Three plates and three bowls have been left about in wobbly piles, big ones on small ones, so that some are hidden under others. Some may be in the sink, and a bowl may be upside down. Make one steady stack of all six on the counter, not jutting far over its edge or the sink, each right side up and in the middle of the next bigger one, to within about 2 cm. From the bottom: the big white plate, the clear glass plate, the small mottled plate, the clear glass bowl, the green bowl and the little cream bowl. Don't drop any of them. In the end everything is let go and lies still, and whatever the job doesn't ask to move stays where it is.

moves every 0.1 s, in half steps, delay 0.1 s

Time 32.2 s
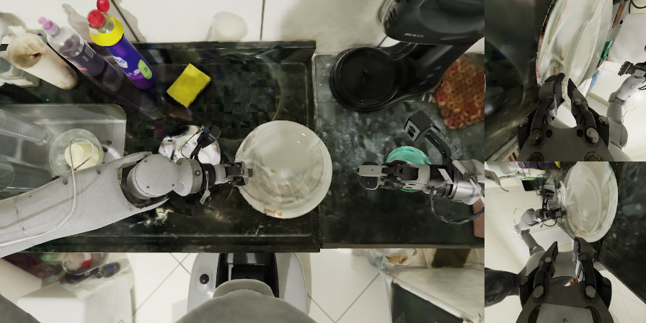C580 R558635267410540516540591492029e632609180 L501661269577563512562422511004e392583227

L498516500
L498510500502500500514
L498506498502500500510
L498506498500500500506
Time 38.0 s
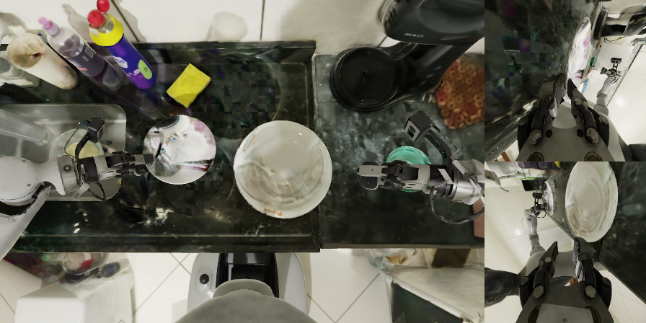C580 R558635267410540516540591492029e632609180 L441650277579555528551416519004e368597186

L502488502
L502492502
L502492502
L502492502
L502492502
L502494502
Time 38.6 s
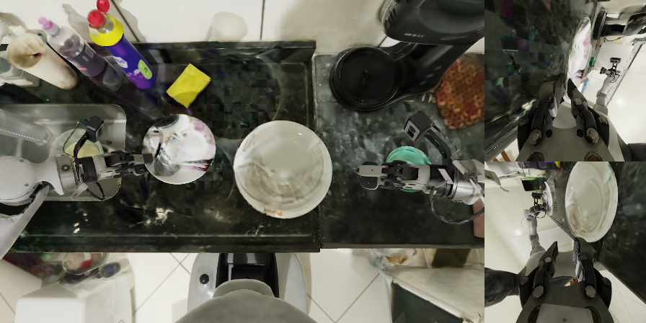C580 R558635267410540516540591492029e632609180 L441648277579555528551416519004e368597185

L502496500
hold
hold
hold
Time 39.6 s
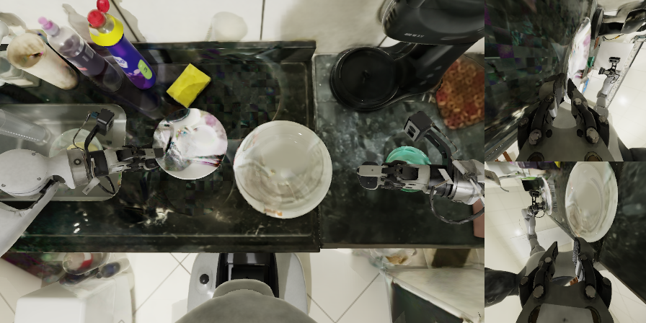C580 R558635267410540516540591492029e632609180 L451645281579554528552416514004e370591193

L655504497502516504497e553440602
L663516480500516502497e568446604
L659528464496514502497e577454599
L645536452495512505497e580464589
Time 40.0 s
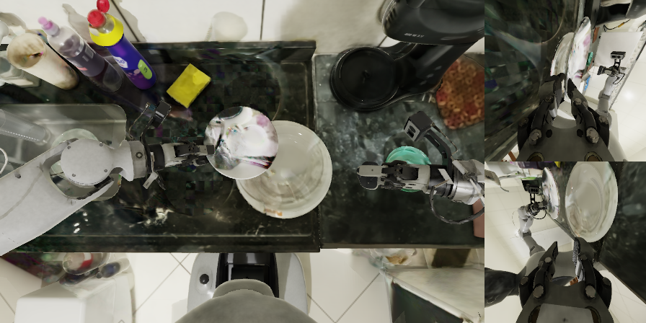C580 R558635267410540516540591492029e632609180 L483646281581554522554416508004e381580213

L622538446495512505497e576476573
L591534450494508503497e561484555
L553522469e538492531
L519510488e516498512
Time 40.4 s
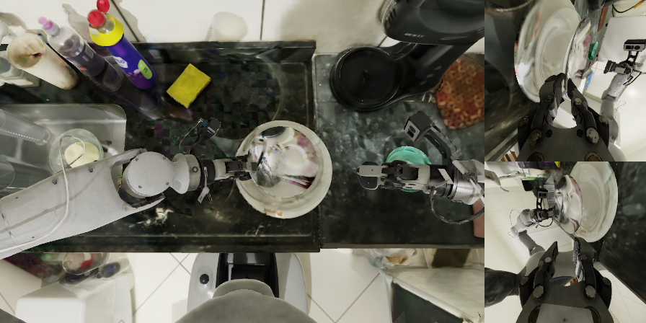C580 R558635267410540516540591492029e632609180 L504651272581557516556418508004e394575226

L504504498
hold
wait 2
L504518498498502500497
L505532495494500501497
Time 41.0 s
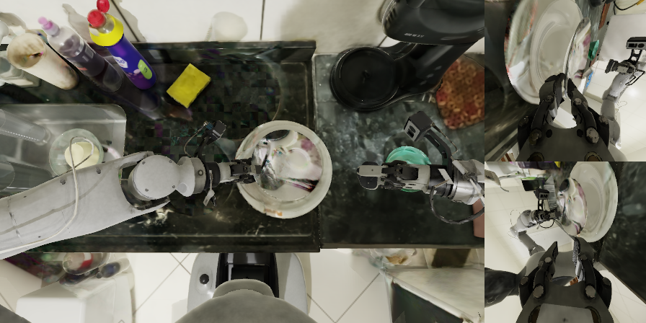C580 R558635267410540516540591492029e632609180 L507653270581557515556418508004e396575228

L502536498
L500532502
L499524504
L496518502
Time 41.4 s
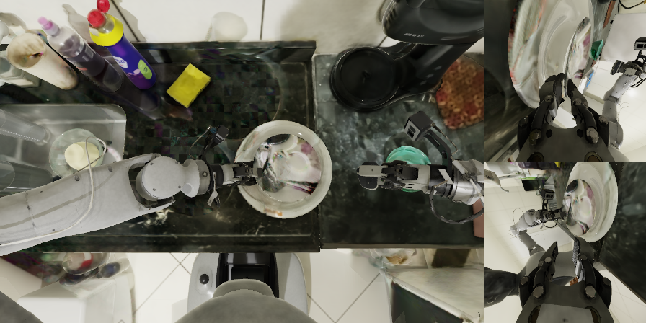C580 R558635267410540516540591492029e632609180 L508659269581557514556418510004e398578230

L498512502
L498508502
L498506502502500500514
L499504504502500500507
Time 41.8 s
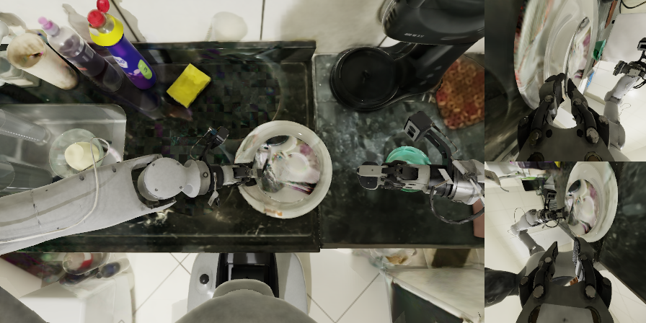C580 R558635267410540516540591492029e632609180 L508661269581557514556418510005e399579231

L496506502
L496504502
L488498500
L478492499
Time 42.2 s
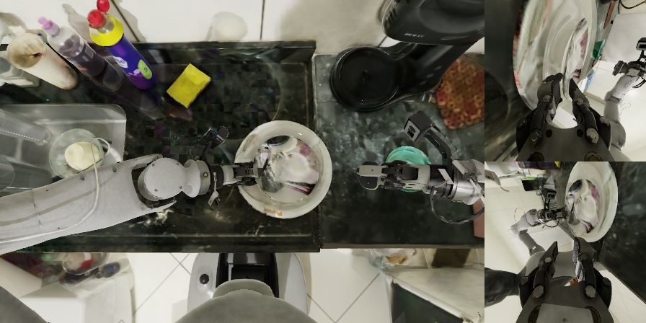C580 R558635267410540516540591492029e632609180 L507660270581557514556418510011e398578231

L469476498
L467464496
L473430497500500500510
L479404497500500500510
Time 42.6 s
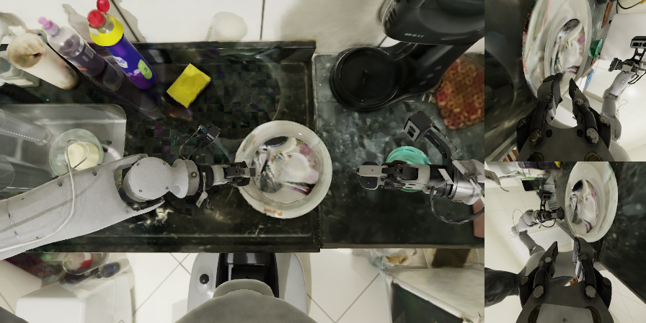C580 R558635267410540516540591492029e632609180 L503656269581557514556418510011e394576226

L490420501504500500509
L496456502502500500505
L496486499
L498496502
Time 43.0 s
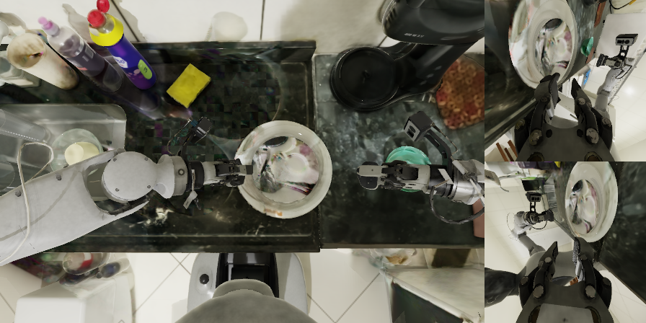C580 R558635267410540516540591492029e632609180 L500641268581557513556418510020e390571219

hold
hold
L498504500
L496504500
L498502500
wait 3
L476500503499490504500
L454500506495480509500
L440494505493474511500
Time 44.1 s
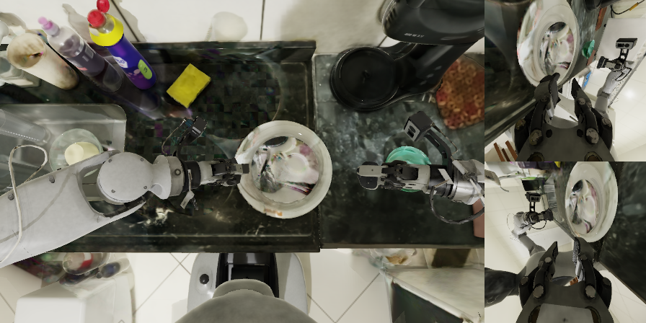C580 R558635267410540516540591492029e632609180 L496641269579559517558420514020e388571216

L434492506494472513500
L454490504497480508500
L454492504497480506500
L438496504493474511500
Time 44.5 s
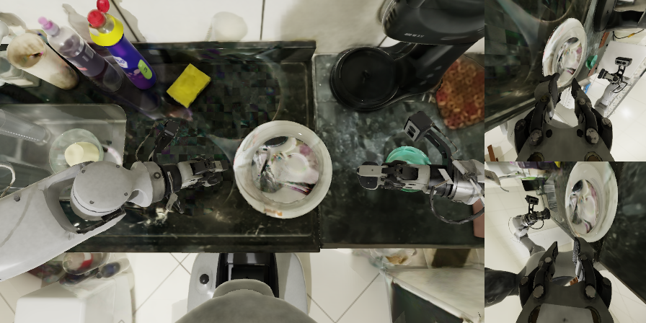C580 R558635267410540516540591492029e632609180 L484641271569567528560426528020e382571207

L452492504495480509500
L454490504497480508500
L438494506493472511500
L454494504497480506500
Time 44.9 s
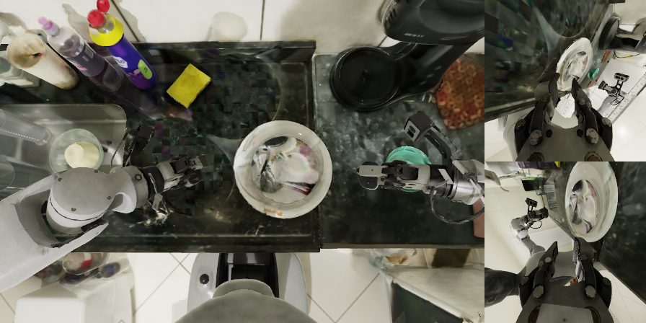C580 R558635267410540516540591492029e632609180 L472641272557574536560432543020e377573199

L454492504497480506500
L436496504493474511500
L454492506497480508500
L454494504495478507505
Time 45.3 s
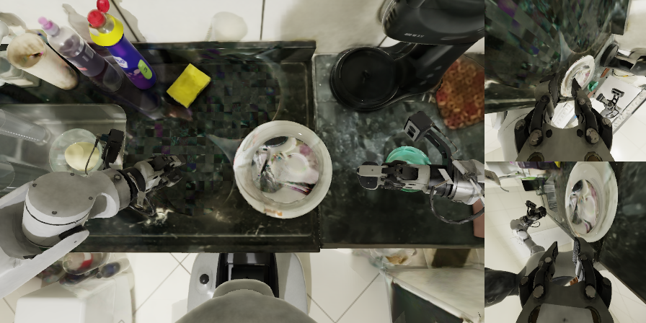C580 R558635267410540516540591492029e632609180 L460640273545579542556438555020e374576193

L438500502493472509505
L454498504497480504500e499490478
L456502502496480502500e499490478
L436508504494470503500
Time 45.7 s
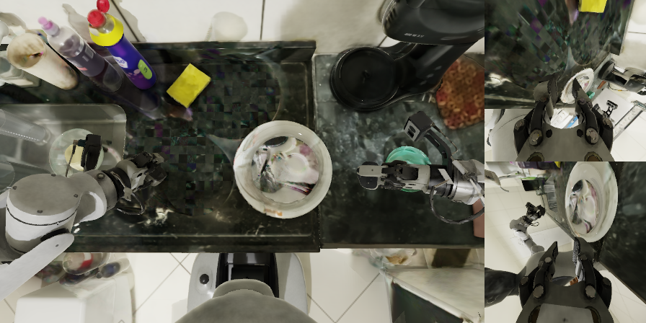C580 R558635267410540516540591492029e632609180 L449640274534583545549444567023e373577189

L454506502496478500500
L456506502494478501500e498498482
L440508504494470501500e501492478
L450506504496476502500
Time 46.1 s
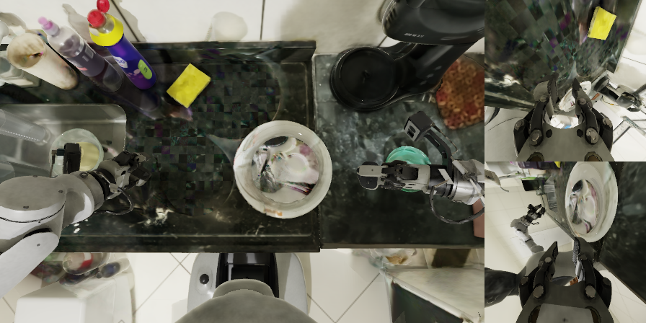C580 R558635267410540516540591492029e632609180 L440642274526585546538447576023e372578185

L452506504496476500500
L436508506494470501500
L452506504496476500500e510470487
L452506504496476500500e519454490
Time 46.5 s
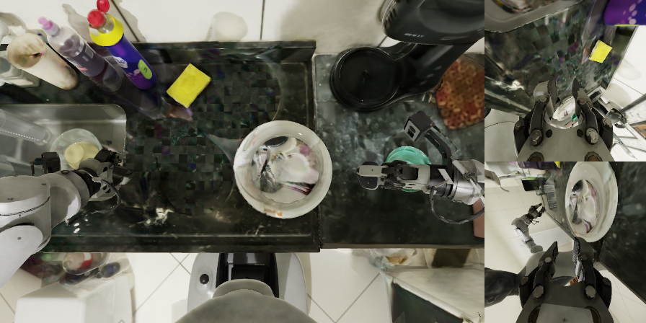C580 R558635267410540516540591492029e632609180 L426644276514587547520451585023e372577181

L434510502492470503500
L446506505494476503500
L448506504496476502500
L436510504494470503500
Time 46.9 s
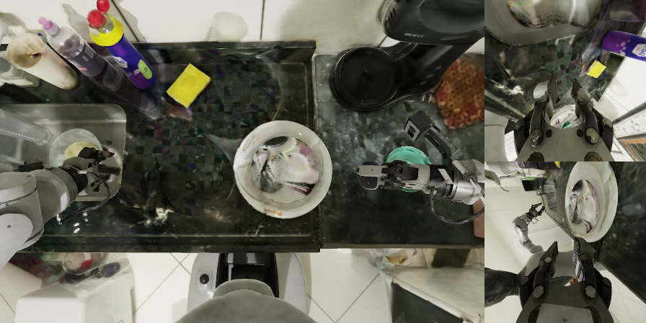C580 R558635267410540516540591492029e632609180 L417645276506589546507454589023e374571180

L450508502494478503500e516470502
L450510504494476501500e519468508
L436516504492466501500
L454512502494476503500
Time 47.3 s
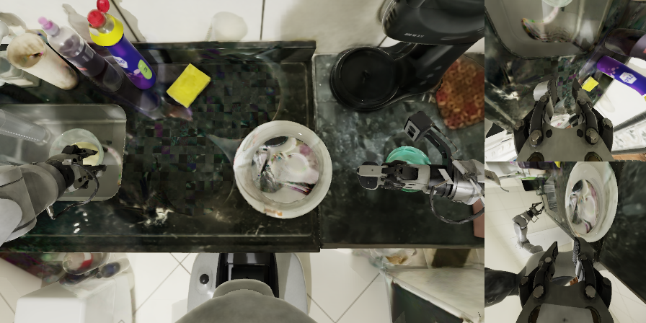C580 R558635267410540516540591492029e632609180 L404647277495591542487458590023e377566181

L468518504498478502500
L463528509498466500500
L461536509496462499500
L465538510498462498500
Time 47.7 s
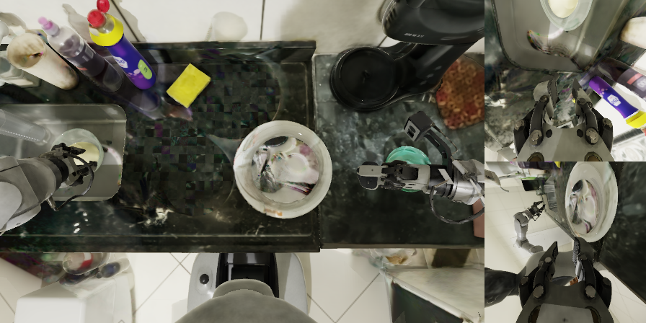C580 R558635267410540516540591492029e632609180 L396651278487591539470459586023e378564184

L467538510498462500500
L467538508496462500500e493528539
L467538510496462499500e486540536
L471542512498462496500
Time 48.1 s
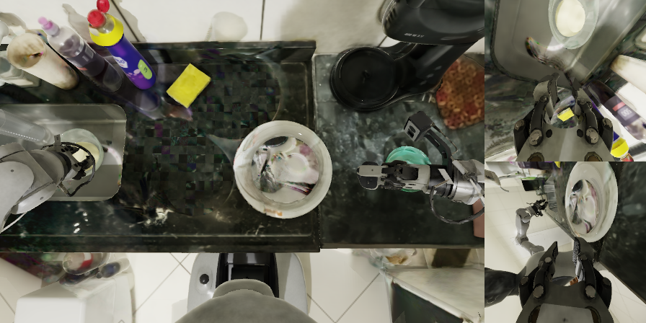C580 R558635267410540516540591492029e632609180 L388659281475592531444460572023e379567194

L469542512498462498500
L469542510498462500500e497534539
L475552511498462500500e487560538
L485564510498462496500
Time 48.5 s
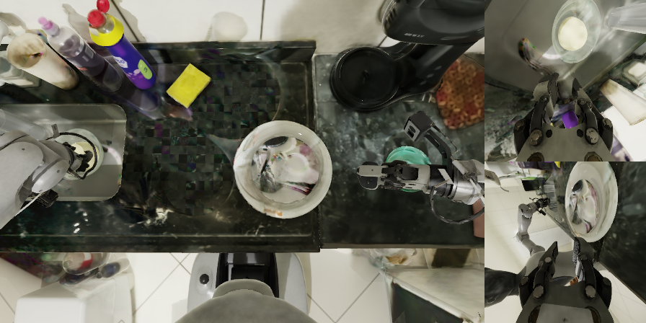C580 R558635267410540516540591492029e632609180 L381668283468592522425461553023e378573202

L491572509498464498500
L497570508500468498500
L502552504498478498500
L500542502498482498500
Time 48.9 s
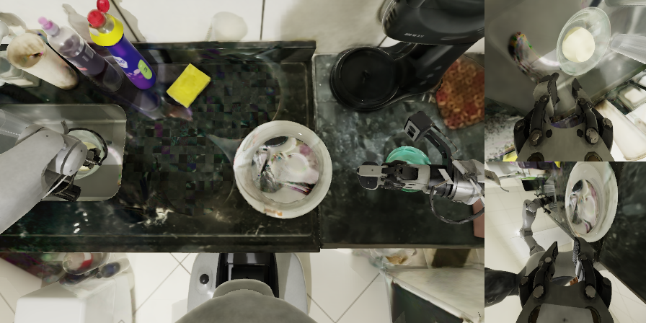C580 R558635267410540516540591492029e632609180 L378680285465592514414462533023e378585210

L501536506500482500500
L500534504500484500500
L502528504500488498500
L500522502498490498500
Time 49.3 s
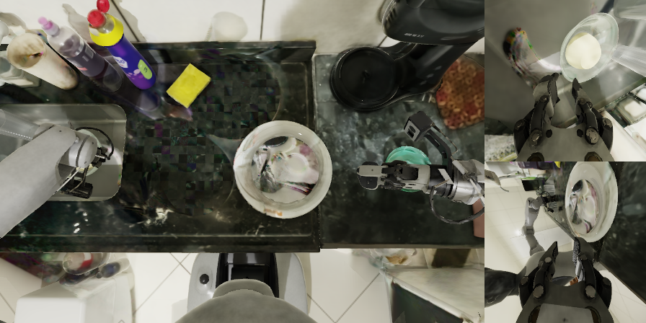C580 R558635267410540516540591492029e632609180 L378687286463592510410462522023e379591214

L500518502498492500500
L502510502
L502508502500496500500e496522497
L500508502502494500500e496524499
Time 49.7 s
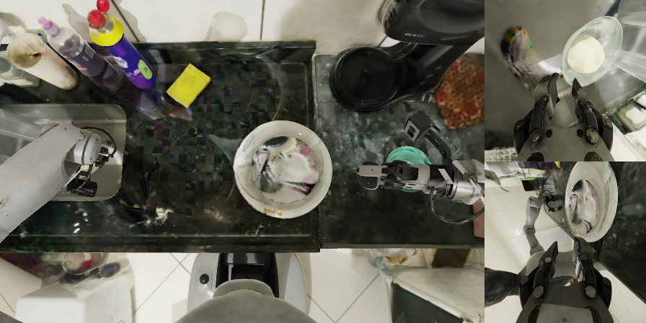C580 R558635267410540516540591492029e632609180 L378690287462592507409462518023e379595216

L500514500502494498500
L500512502500494498500
L500510504500494500500
L502506504
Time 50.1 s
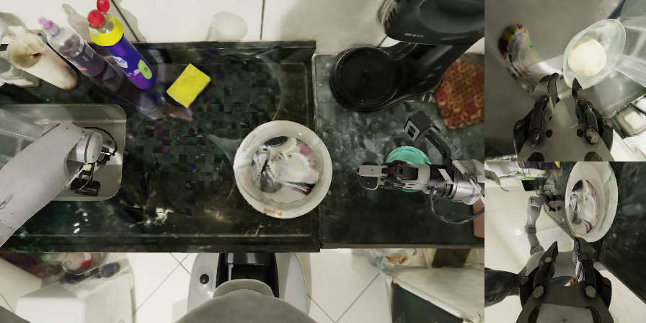C580 R558635267410540516540591492029e632609180 L377692287463593506409462515023e379597216

hold
hold
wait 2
L494520501
L488542500
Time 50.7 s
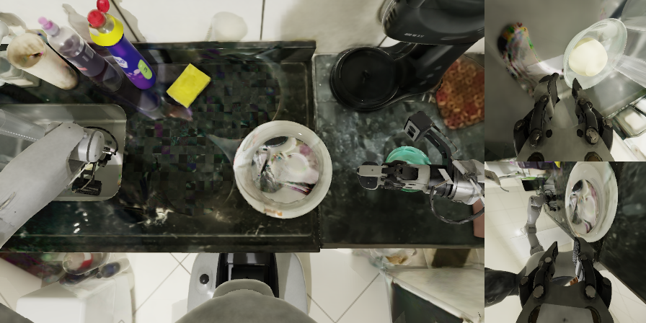C580 R558635267410540516540591492029e632609180 L377694287462592506408462513023e380598217

L481554494
L479556497
L481544496
L487532496
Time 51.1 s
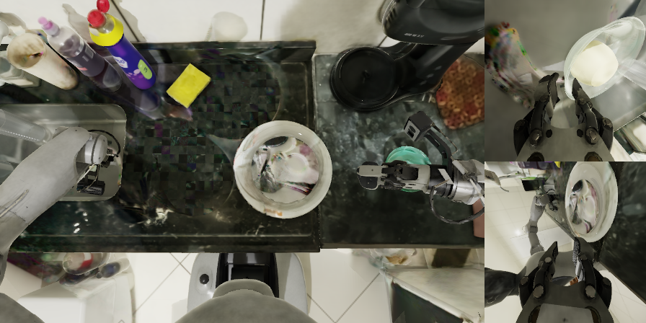C580 R558635267410540516540591492029e632609180 L374703288463593506408462513023e381602219

L492520499
L496512500
L498506500500500498476
L500504500500500498477
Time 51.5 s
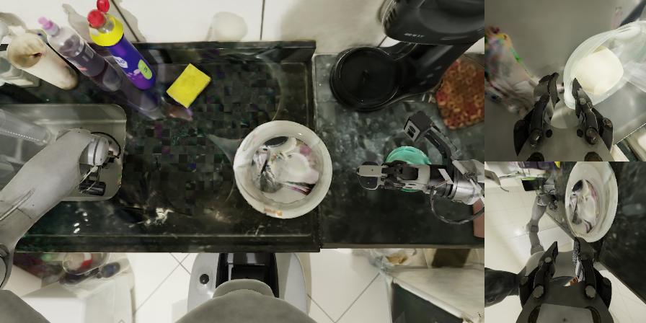C580 R558635267410540516540591492029e632609180 L372707287463593506408462513018e382604220

L500502500500500500487
L498500500500500502494
L498492500500500500494
L498486500500500500494
